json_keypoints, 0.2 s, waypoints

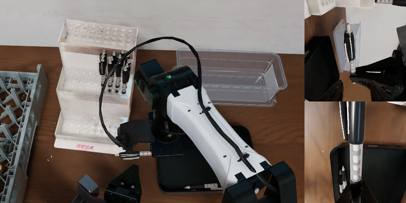R 329 -109 156, -4 -3 -100, 100 5 -4, 9. L 272 -43 167, 93 -33 -18, 19 0 98, 28. Camera 2 -7 879, 53 -10 -84, -4 -100 9
{"right": {"points": [333.8, -104.8, 275.7, 314.4, -109.6, 156.5, 343.2, -108.2, 155.2]}, "left": {"points": [160.5, -3.2, 189.0, 276.3, -43.0, 191.2, 267.1, -43.0, 143.8]}}

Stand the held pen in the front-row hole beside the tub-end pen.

{"right": {"points": [331.4, -101.6, 288.3, 319.5, -103.1, 168.5, 339.4, -101.4, 168.1]}, "left": {"points": [160.2, -2.1, 188.6, 275.6, -43.0, 190.7, 266.3, -43.1, 143.2]}}
